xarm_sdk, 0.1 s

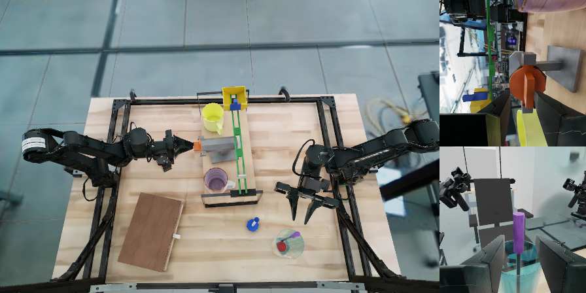R -183 -220 223, -94 33 -4, 33 94 -1, 30. L 86 124 160, 15 -98 -15, -2 15 -99, 24. Camera -304 5 1036, 40 1 -92, -1 -100 -2
right.set_servo_cartesian([-183.5, -219.8, 222.8, -168.6, -87.7, 149.5])
right.set_gripper_position(316)
left.set_servo_cartesian([85.7, 124.2, 160.2, -98.4, 0.3, -171.5])
left.set_gripper_position(256)

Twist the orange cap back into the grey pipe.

right.set_servo_cartesian([-183.5, -219.8, 222.9, -168.9, -87.7, 149.8])
right.set_gripper_position(321)
left.set_servo_cartesian([83.9, 136.0, 168.8, -98.4, 1.1, -171.7])
left.set_gripper_position(260)
